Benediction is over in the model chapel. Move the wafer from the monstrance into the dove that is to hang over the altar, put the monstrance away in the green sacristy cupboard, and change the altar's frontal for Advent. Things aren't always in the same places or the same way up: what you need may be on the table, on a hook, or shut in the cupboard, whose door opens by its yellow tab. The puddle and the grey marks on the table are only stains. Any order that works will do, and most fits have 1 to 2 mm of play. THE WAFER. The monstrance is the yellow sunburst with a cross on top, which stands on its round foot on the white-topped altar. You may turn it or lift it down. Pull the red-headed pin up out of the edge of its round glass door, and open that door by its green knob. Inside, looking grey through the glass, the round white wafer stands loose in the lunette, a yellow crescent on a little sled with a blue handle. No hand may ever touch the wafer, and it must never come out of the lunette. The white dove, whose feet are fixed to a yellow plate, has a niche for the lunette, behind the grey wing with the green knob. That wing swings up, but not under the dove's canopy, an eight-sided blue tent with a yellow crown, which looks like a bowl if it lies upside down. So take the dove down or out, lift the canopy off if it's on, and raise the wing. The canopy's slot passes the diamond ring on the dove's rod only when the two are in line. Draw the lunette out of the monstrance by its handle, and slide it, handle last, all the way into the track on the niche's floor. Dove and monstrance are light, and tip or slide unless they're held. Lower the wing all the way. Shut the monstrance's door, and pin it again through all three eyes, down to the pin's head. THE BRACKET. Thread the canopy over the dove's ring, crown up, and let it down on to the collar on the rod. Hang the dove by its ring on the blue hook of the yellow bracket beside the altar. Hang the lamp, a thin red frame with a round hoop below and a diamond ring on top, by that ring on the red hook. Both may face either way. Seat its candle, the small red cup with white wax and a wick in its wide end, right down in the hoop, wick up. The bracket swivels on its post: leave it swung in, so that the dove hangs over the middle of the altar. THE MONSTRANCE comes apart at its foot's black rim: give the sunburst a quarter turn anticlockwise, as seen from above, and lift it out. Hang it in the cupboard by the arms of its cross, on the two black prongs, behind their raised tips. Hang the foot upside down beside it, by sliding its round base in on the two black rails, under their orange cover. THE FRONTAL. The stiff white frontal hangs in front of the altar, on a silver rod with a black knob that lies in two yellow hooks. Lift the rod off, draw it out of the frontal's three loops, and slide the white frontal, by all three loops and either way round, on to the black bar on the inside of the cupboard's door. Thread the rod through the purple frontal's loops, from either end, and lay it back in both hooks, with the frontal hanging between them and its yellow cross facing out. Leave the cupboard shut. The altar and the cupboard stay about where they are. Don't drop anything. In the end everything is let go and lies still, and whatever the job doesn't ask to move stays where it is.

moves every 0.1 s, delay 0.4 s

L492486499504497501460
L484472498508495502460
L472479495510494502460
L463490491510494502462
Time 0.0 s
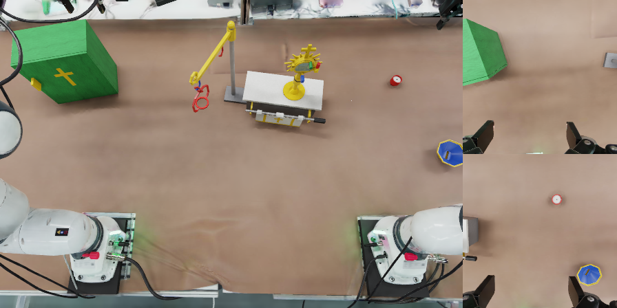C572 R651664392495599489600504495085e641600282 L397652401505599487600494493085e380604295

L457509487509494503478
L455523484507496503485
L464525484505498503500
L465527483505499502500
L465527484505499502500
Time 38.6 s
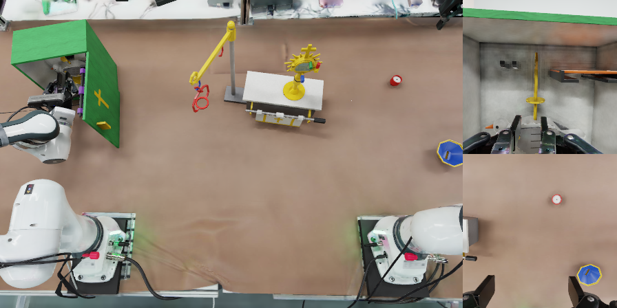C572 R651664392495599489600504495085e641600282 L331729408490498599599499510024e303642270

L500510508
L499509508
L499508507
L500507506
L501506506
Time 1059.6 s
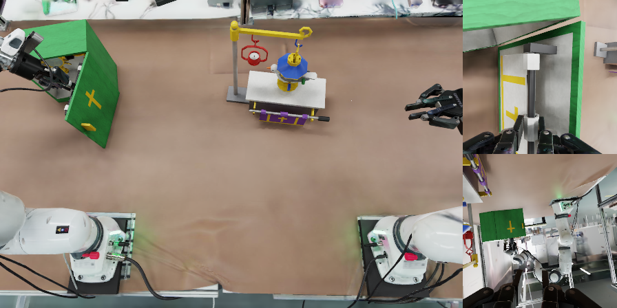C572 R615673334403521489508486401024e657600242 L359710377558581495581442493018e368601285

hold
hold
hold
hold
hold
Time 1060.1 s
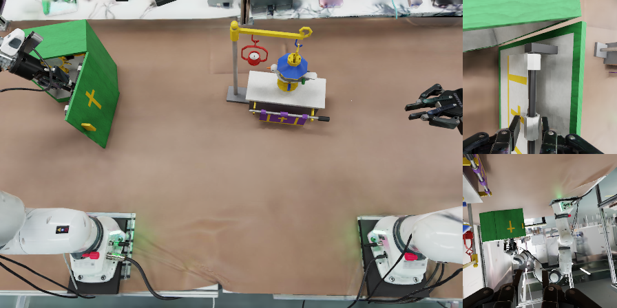C572 R615673334403521489508486401024e657600242 L359710377558581495581442494027e368601285

hold
hold
hold
L499497499
L497494499
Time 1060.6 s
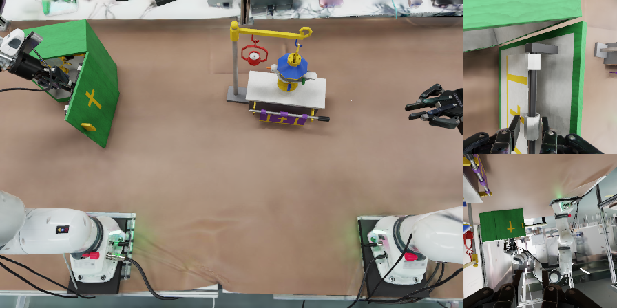C572 R615673334403521489508486401024e657600242 L359710377558581496581442494027e368601285

L494490500
L492487500
L487480500
L483474500
L479468501
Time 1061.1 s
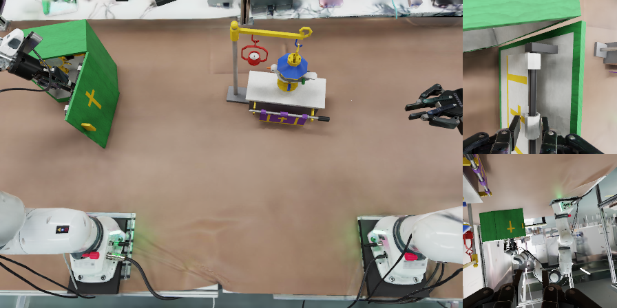C572 R615673334403521489508486401024e657600242 L359709377558581496581442493027e368600285

L476466501
L481476501498502502500
L488486500497502502500
L494494500497502502500
L497498499496502502500
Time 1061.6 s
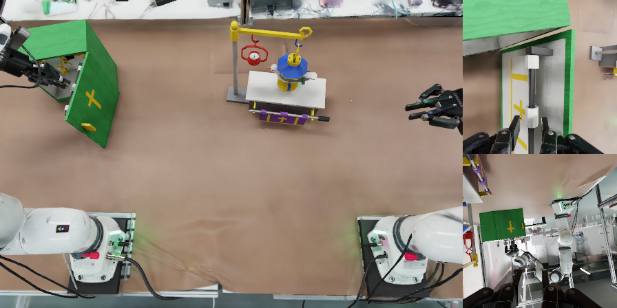C572 R615673334403521489508486401024e657600242 L355702378560580499580441493027e367600283

L497499500496502502500
L496499500497502502500
L496499500497502502500
L496499500497502502500
L496499500497502502500
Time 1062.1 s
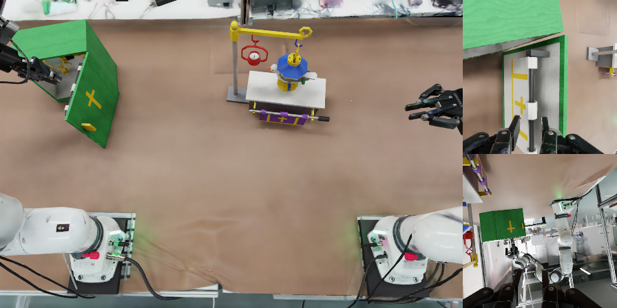C572 R615673334403521489508486401024e657600242 L351698378560580499580440492027e366600282

L496499500497502502500
L496499500497502502500
L496500501497501502500
L497501502497500502500
L498502503
L499503503
L500503502
L500503502
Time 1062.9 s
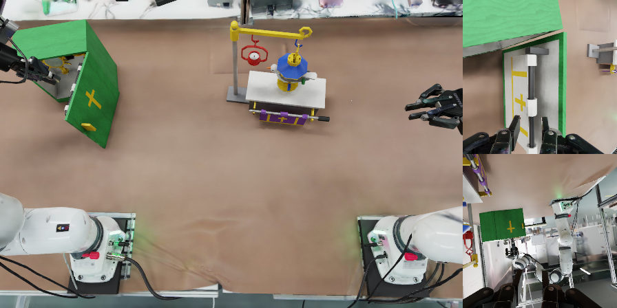C572 R615673334403521489508486401024e657600242 L351697377559581497580441491027e366600282

L500503502
L500503502
L502497501496493505505
L504492501493486509505
L507486500492481512505
L511481500493479514500
L514479496494478514500
L517480492495477513500
